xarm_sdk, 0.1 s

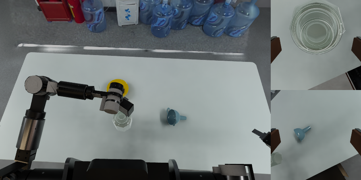R 173 -531 473, 58 4 -81, -50 -77 -40, 74. L 360 31 217, 0 0 -100, -57 -82 0, 74. Camera 30 -46 1162, 44 0 -90, 2 -100 1
right.set_servo_cartesian([172.9, -531.0, 472.5, -153.7, -25.2, -45.1])
right.set_gripper_position(850)
left.set_servo_cartesian([360.4, 31.4, 216.8, 179.7, -0.1, -34.5])
left.set_gripper_position(850)

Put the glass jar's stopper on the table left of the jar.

left.set_servo_cartesian([355.3, 32.4, 183.5, 179.8, 0.1, -34.5])
